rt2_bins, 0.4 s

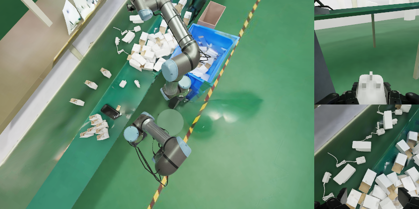R 588 -371 445, 32 -26 -91, -59 -80 3, 88. L -72 141 -140, 91 -4 -41, -9 -99 -10, 47. Camera -159 178 1349, 16 -16 -98, -71 -71 0

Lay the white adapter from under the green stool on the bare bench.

0 128 128 128 128 128 128 1 165 112 170 128 130 147 236
